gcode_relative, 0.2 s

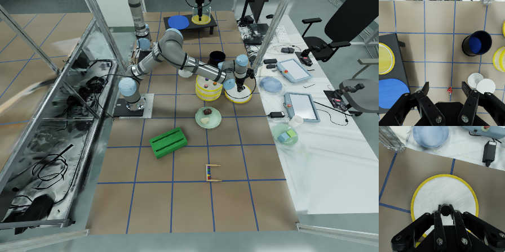R 843 -250 54, 23 6 -97, 25 -97 0, 28. L 524 314 331, 3 2 -100, 4 -100 -2, 88. Camera 424 -1125 998, 0 49 -87, 100 -1 -1

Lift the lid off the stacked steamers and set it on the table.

T1 G91 G1 X-0.3 Y0.0 Z-1.2 A0.0 B0.0 C0.0 S0.0
